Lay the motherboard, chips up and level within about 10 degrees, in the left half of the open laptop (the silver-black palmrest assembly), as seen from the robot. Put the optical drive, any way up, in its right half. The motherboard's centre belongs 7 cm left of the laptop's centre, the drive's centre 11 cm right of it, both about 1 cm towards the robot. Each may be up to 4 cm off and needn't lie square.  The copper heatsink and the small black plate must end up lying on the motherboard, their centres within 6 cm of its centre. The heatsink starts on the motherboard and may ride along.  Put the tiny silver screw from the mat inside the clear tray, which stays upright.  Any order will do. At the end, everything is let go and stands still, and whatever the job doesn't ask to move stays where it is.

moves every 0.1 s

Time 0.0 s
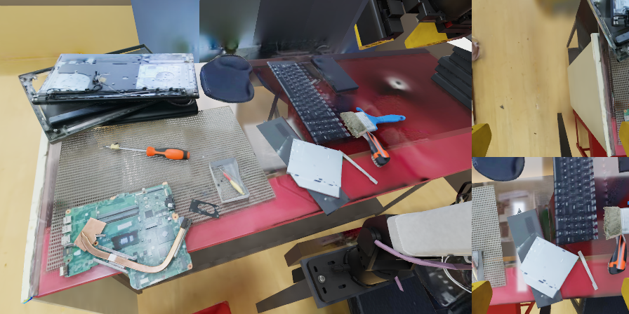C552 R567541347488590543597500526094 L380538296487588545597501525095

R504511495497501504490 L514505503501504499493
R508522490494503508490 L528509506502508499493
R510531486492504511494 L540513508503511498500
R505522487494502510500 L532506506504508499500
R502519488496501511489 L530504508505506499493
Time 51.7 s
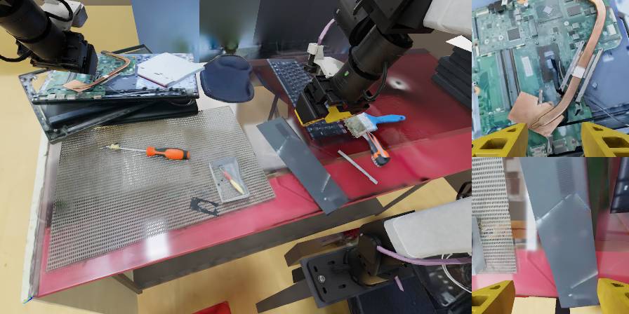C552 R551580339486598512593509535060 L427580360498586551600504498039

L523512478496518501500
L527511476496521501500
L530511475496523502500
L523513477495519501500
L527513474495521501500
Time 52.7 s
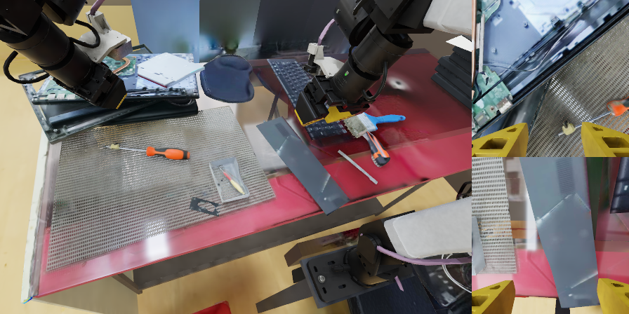C552 R551580339486598512593509535060 L446582345513588545589509456039

L525514471494521501500
L527515467493523502500
L520515471493518502500
L525515467492521502500
L526516464492522503500
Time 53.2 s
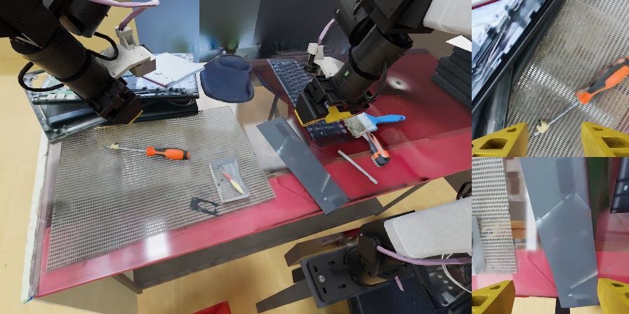C552 R551580339486598512593509535060 L457583338521590539575511435039

L519515469492518503500
L523516465492520503505
L524516464492522503505
L517515469492518502500
L521515465491520503500
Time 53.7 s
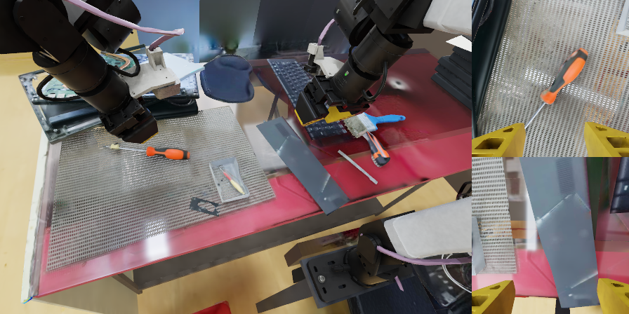C552 R551580339486598512593509535060 L467584329525592531558511420044

L523516463491522503500
L517515469492518503500
L523515466492521503500
L525516465491522504500
L518515472492518503500
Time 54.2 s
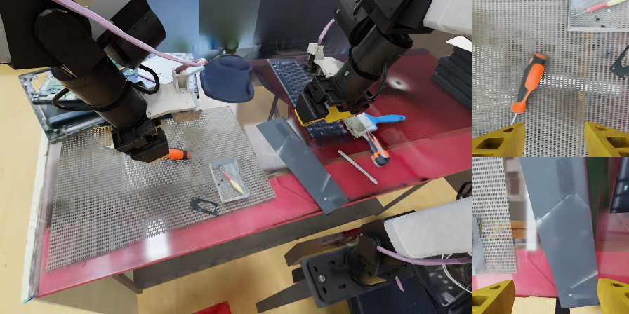C552 R551580339486598512593509535060 L476584320528593523538511408044

L523516470491520503500
L524520468490522504500
L518521473490517504500
L521523469490520505500
L522524467490522506500
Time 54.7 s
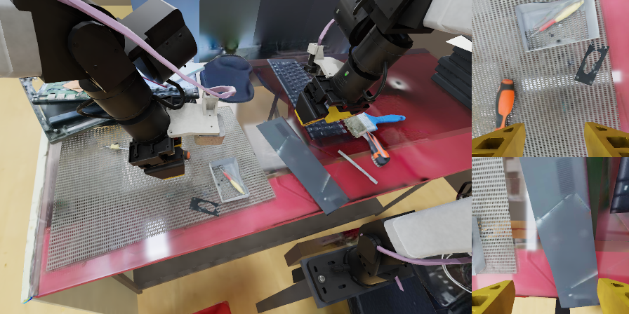C552 R551580339486598512593509535060 L484585313530594516519510402044

L524530468489525506500
L524536468489527506500
L513535475489520506500
L503537484490515505500
L497535490491512504500
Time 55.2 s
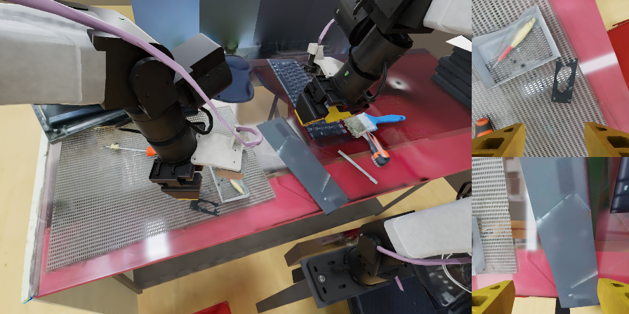C552 R551580339486598512593509535060 L493591306527596505492507401044

L497535493492510503500
L497536493492509503500
L497535494492507502500
L495533493491506502500
L494533492491505503500
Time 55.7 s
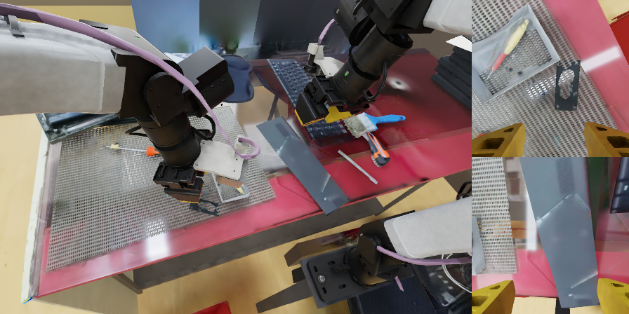C552 R551580339486598512593509535060 L494596307527596503484508402044

L493533491490505503500
L493534490490505503500
L493534490490505503500
L492530490491503503500
L492528489491503503500
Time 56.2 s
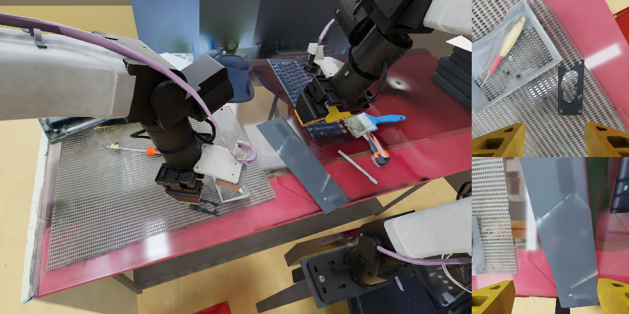C552 R551580339486598512593509535060 L494599308526596502480508402044

L492525488490502503500
L492525488490502503500
L492525488490501503500
L492524488490501503500
L492524487490501503500
L492524487490501503500
L492524488490501503500
L492524488490501503500
L492524488490501503500
L492524488490501503500
L492524488490501503500
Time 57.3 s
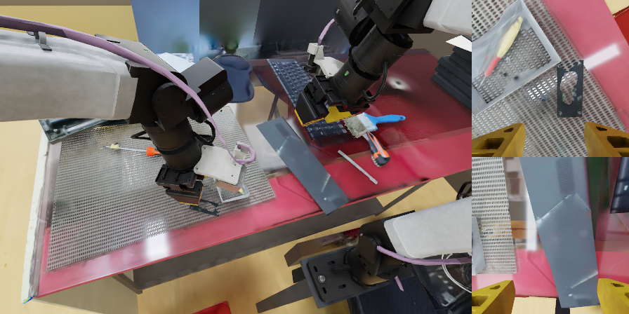C552 R551580339486598512593509535060 L494600308527596501479507402044

L492521488492501504500
L493514490494501503500
L497505493497501501500
L499500496
L499500497
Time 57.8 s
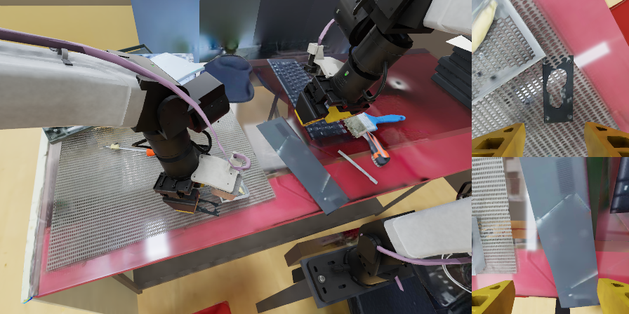C552 R551580339486598512593509535060 L493605306524597495479500402044

L499500497
L499500497
L498500498
L498500497
L498500497
L498500497
L499499498
L499499498
L499499498
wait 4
L499509498
L499517497
L500516497
L503515501
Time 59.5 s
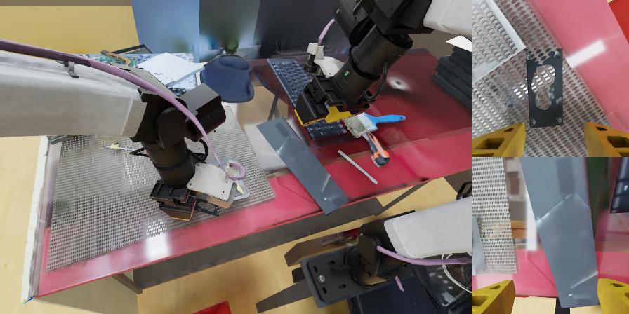C552 R551580339486598512593509535060 L491610303523597492478497402044

L505514503
L505513502
L503514501
L504512501
L503512501
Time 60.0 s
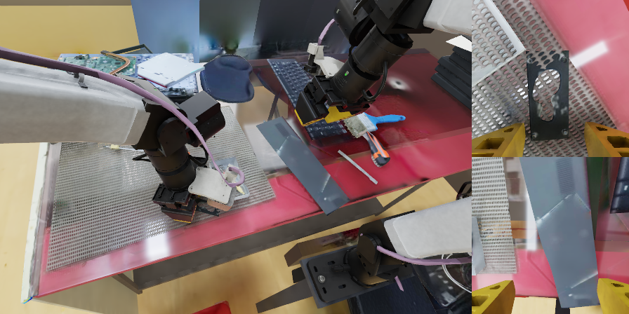C552 R551580339486598512593509535060 L492613304524597493478499402044

L503512501
L502512500
L502511500
L501508499
L501503499
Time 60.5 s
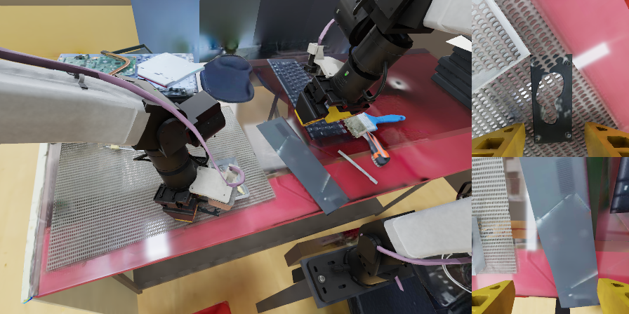C552 R551580339486598512593509535060 L492613304525597494478500402044

L500504499
L500504499
L500504500
L500504499
L500504499
L501504499
L501504499
L500504499
L500504499
L500504499
L500504499
L500504499
L500504500
L500504500499499501495
L500503500500499501495
L500503500500499501494
L500503500500500501494
L499503500500499501494
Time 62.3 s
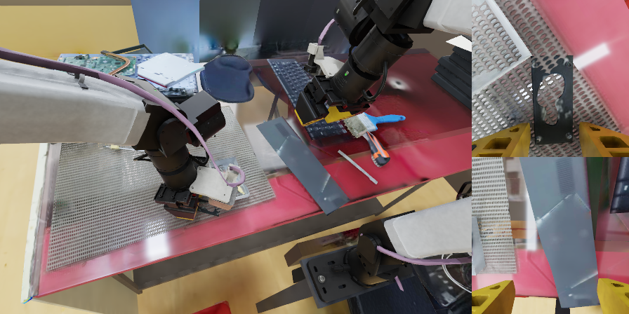C552 R551580339486598512593509535060 L492613304525597494478500402035

L499503500500499502494
L499503501500499502494
L499504501500499502494
L499503501500499501494
L499503501500499501494
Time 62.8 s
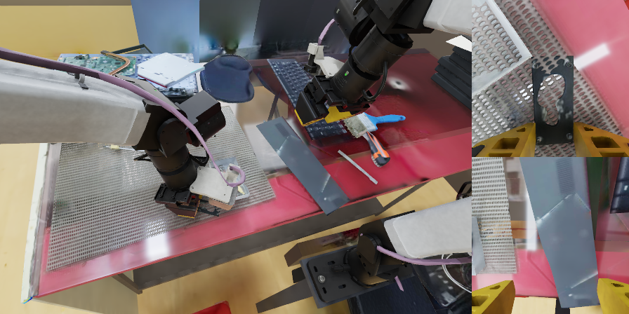C552 R551580339486598512593509535060 L492613304525597494478500402027

L499503501500499501495
L499503500500499502495
L499503500500499502507
L499503501
L499503501
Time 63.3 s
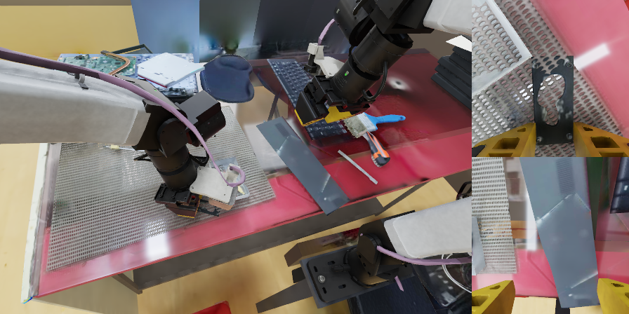C552 R551580339486598512593509535060 L492613304525597494478500402027

L499503501
L499503501
L499503501
L499503501
L499503501
L499503501
L499503501
L499503501
L499503500
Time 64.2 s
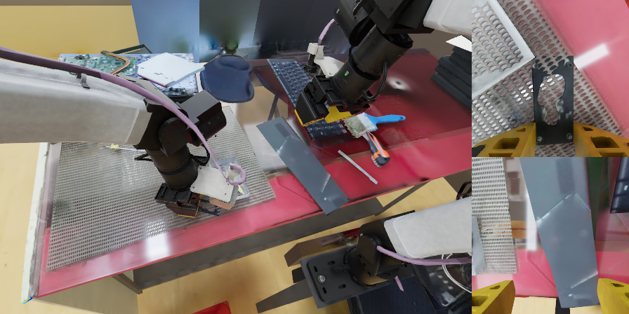C552 R551580339486598512593509535060 L493613305525597494479499402027

L499503500
L497497499501500500500
L495492499502500498500
L490479500504500496500
L485466500507500493500
L479455508506494494500
L477444522507486493500
L478438534507480493500
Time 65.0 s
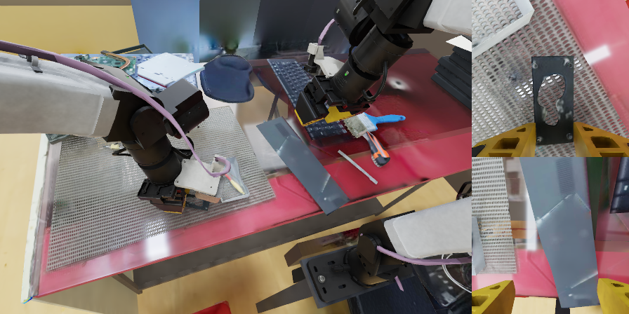C552 R551580339486598512593509535060 L485607306526596498487501401027

L476439536506476494500
L476440536505475495500
L475440534505474495500
L474444533505474495500
L472447532505473495500
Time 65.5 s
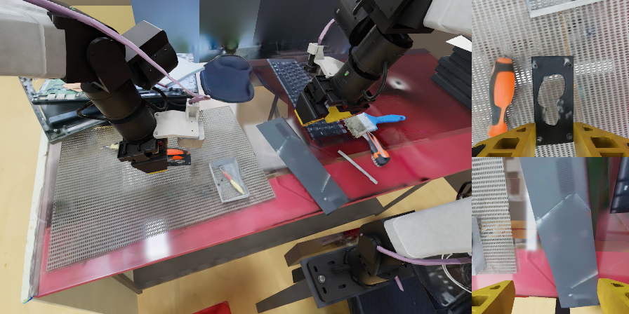C552 R551580339486598512593509535060 L474595319525596508520502402027

L481456522505481495500
L483460521506481494500
L483461521508480493500
L480460527510477493500
L477458532512474492500
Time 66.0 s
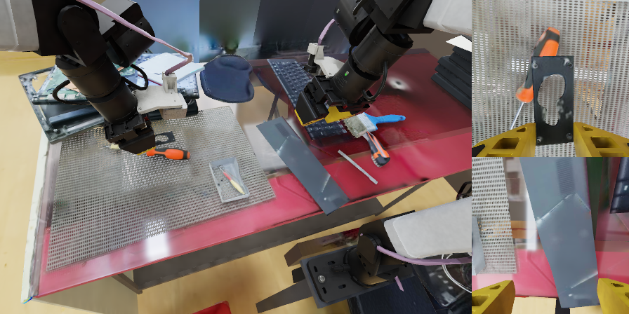C552 R551580339486598512593509535060 L466591326523596514545502411027

L476459536513473492500
L477460537513473492500
L478460537513473492500
L478459539514473492500
L478460540515473492500
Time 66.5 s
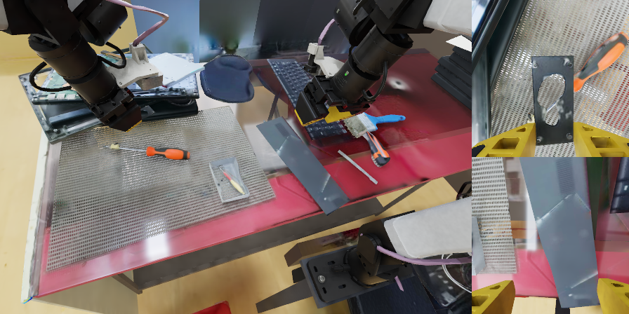C552 R551580339486598512593509535060 L456588336518595525570505429027

L477463540514472493500
L476467540514472493500
L475470541513472493500
L472476543512472494500
L469480545511472495500
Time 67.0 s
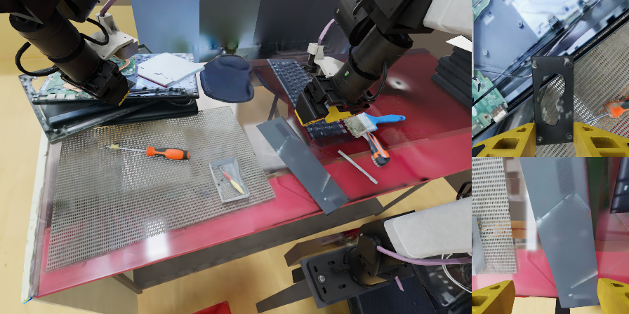C552 R551580339486598512593509535060 L446584349511592538591506460027

L468481545511472495500
L467481545512472495500
L467480544512473495500
L467480544512473495500
L467480544512472496500
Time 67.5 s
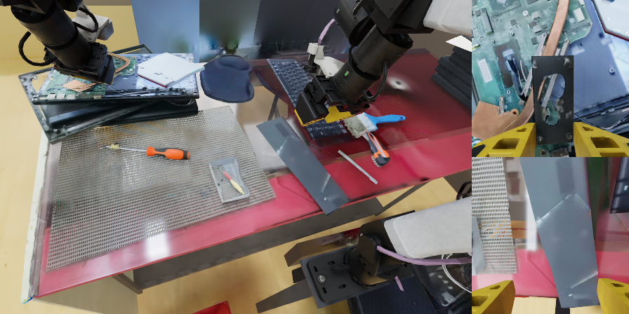C552 R551580339486598512593509535060 L433585364499589545600504493027

L466481541512472496500
L475481528510480497500
L478487522506483498500
L482491520504486498500
L486490519505489498500
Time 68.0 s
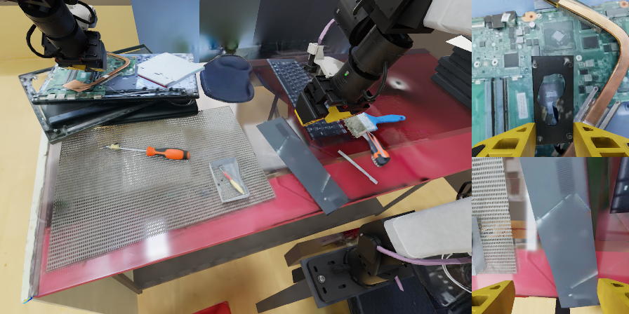C552 R551580339486598512593509535060 L426587374491588547599502516027

L487496512502493499500
L490496507501496499500
L493494509502498499500
L494493508502498499500
L495491508
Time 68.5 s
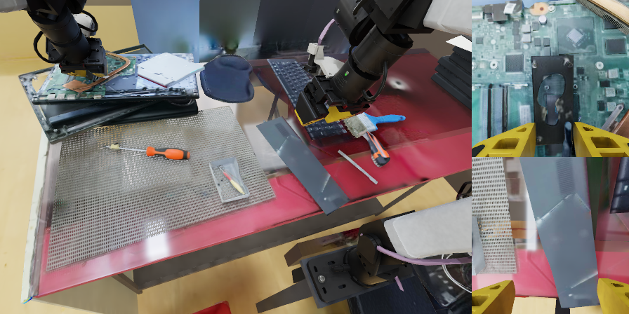C552 R551580339486598512593509535060 L424592376489590543598502521027

L496492507503499499500
L496494505503500499500
L496497504503500499500
L496499504503500499500
L496499504
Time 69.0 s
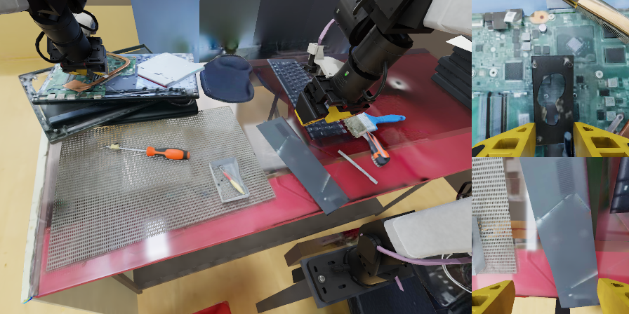C552 R551580339486598512593509535060 L423592377489589545598501521027

L497499501
L497499499
L497499498
L497499498
L497499498
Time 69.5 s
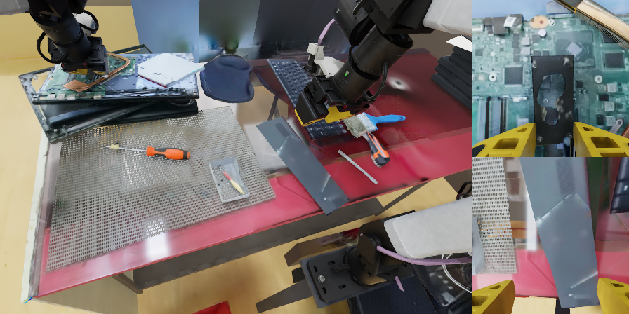C552 R551580339486598512593509535060 L423592378489588546598501521027

L497499497
L497499497
L497499497
L497499497
L497499497
L497499496
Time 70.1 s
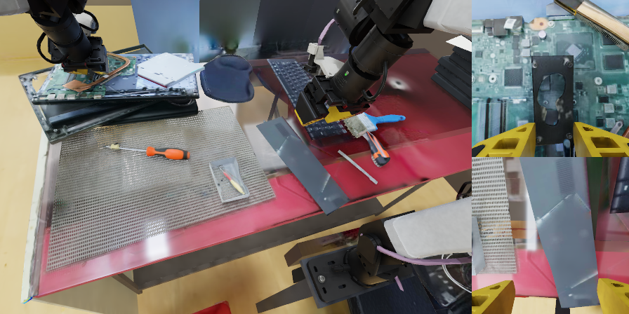C552 R551580339486598512593509535060 L423592378489588546598501521027

L497499496
L497499496
L497499496
L497499495
L497499495499500499514
L497499495498500499509
L497497496
L500497496
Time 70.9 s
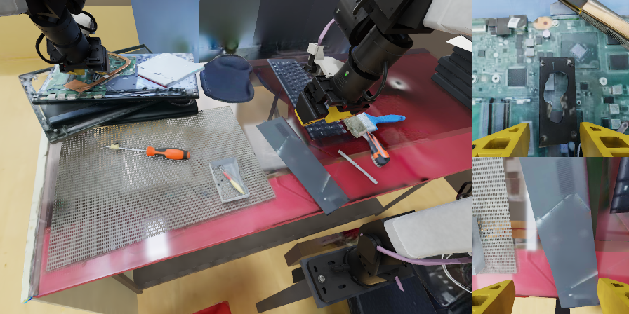C552 R551580339486598512593509535060 L423593378489588546598500522037

L500497496
L500497496
L500497496
L499483494501501500500
L499470494505501499500
L500457485506501499505
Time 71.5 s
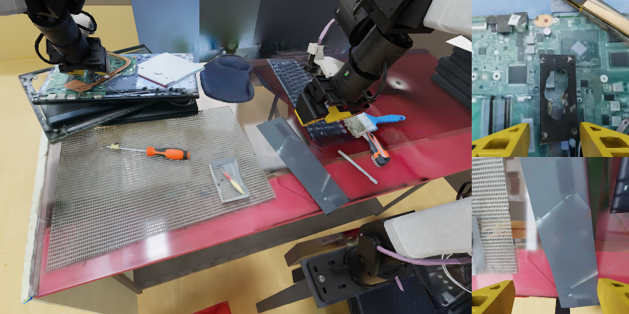C552 R551580339486598512593509535060 L423593377489588545598500522037

L500445477507501499505
L501434471508501499513
L501427468510501499510
L501426465511500499515
L503431462510500499510
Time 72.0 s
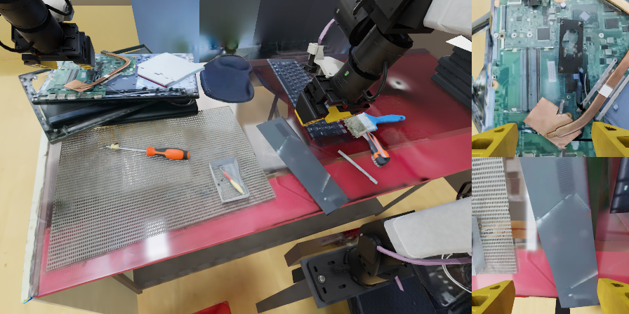C552 R551580339486598512593509535060 L421578363490589545598500522057

L503448475509500499506
L502463488508500500500
L500476498507500500500
L500482500505500500500
L500481501506500500500
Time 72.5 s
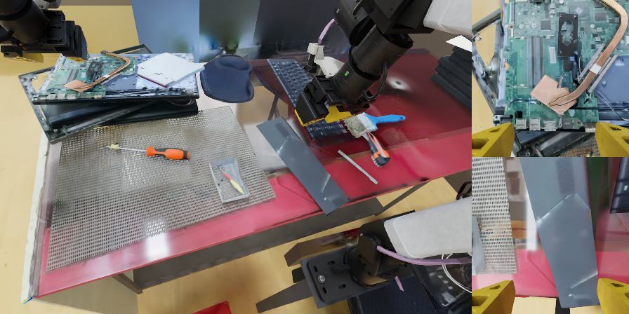C552 R551580339486598512593509535060 L422572357490588546598499521060

L500479503507500500500
L500479504507500500500
L500478503507500500500
L500478503507500500500
L500478504507500500500
L500478504508500500500
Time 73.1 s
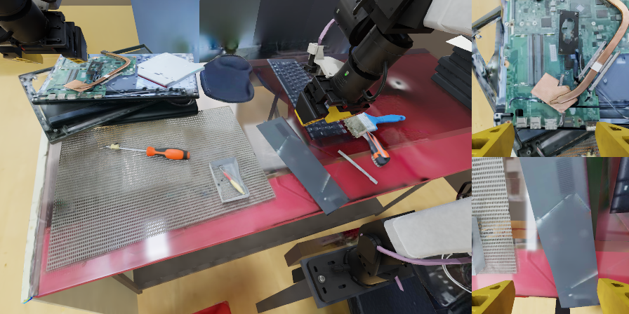C552 R551580339486598512593509535060 L422572357490589545598500521060

L501478504508500500500
L501478505508500500500
L500500500500500500500
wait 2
L501495502
L501493503
L500497501501500500500
L500500500
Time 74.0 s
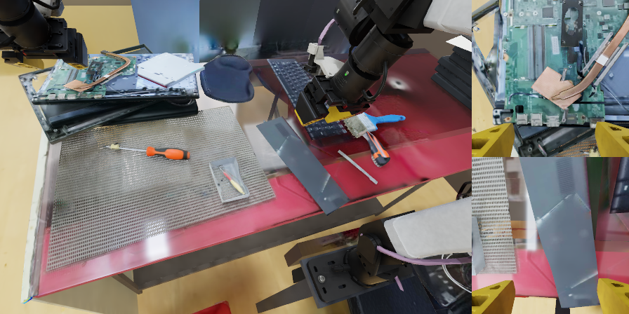C552 R551580339486598512593509535060 L422575356490590542598501521060

hold
L500498502
L500495503
L500494504
L501494504
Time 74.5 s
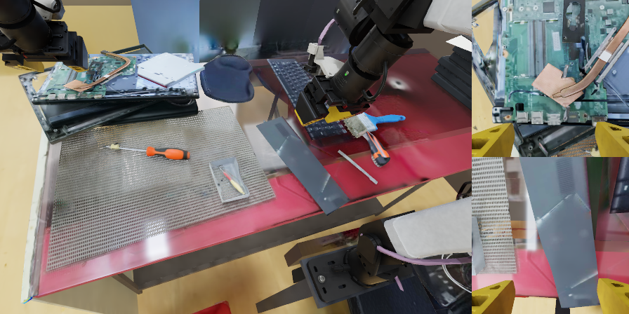C552 R551580339486598512593509535060 L422576355489591541598502521060

L501494504
L501494504
L500494504
L500494504
L501494504
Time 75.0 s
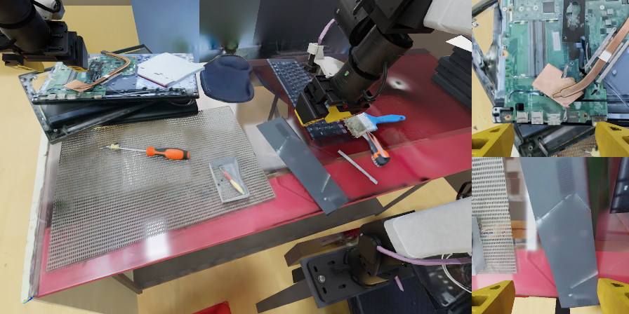C552 R551580339486598512593509535060 L422576355489591541598502521060

L501494503
L501494504
L500494504
L500494504
L501494504
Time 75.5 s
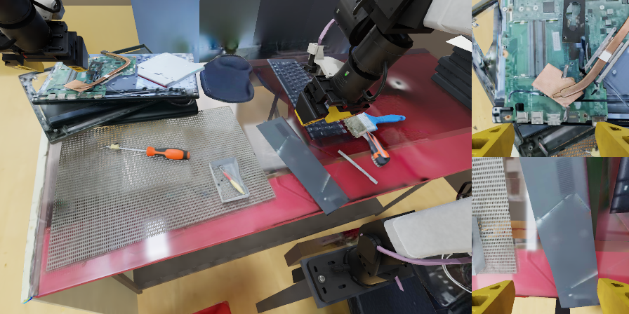C552 R551580339486598512593509535060 L422576355489591541598502521060

L501494503
L501494504
L500494504
L500494504
L501494503
L501494504
L501494504
L500494504
L500494504
done
